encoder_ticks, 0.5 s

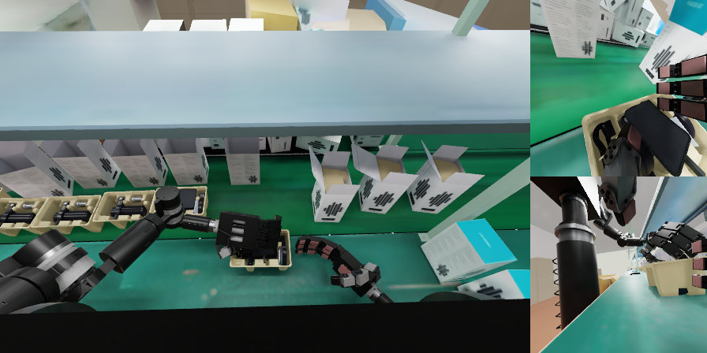R joints 95 -69 -118 -48 -13 -48 125, 316 -208 144, 32 58 75, 27 70 -66, 117, tips -38 85 166, 67 210 227, 65 235 200, 61 256 169. L joints 39 91 140 31 51 74 144, 469 19 105, -46 -39 -80, -55 83 -8, 82, tips -27 -97 157, -4 -182 188, -9 -205 163, -10 -223 134. Torso joints 34. Base. Camera 114 -1 938, 61 -2 -79, -3 -100 1
3132,1259,704,1507,1902,1503,3473,117,-38,85,166,67,210,227,65,235,200,61,256,169,2490,3081,3640,2398,2632,2889,3683,82,-27,-97,157,-4,-182,188,-9,-205,163,-10,-223,134,34,0,0,2048

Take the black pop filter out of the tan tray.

3132,1259,704,1507,1902,1503,3473,117,-38,85,166,67,210,227,66,235,200,61,256,169,2490,3086,3641,2400,2634,2884,3681,68,-28,-96,157,-4,-180,186,-23,-189,152,-22,-208,124,34,0,0,2048
